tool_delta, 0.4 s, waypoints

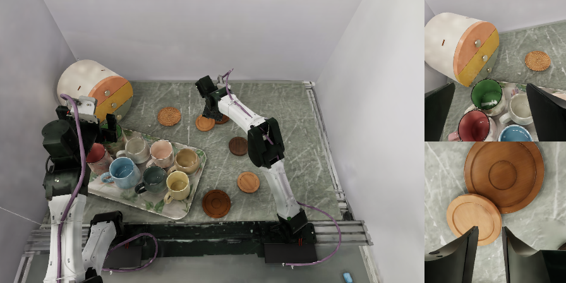R 37 894 668, 9 84 54, 95 9 -29, 29. L -323 626 454, 4 15 99, 98 16 -6, 92. Camera 958, 3 86 51, 100 -4 0

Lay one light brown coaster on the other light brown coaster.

R489509510501499501500 L500500500500500500500
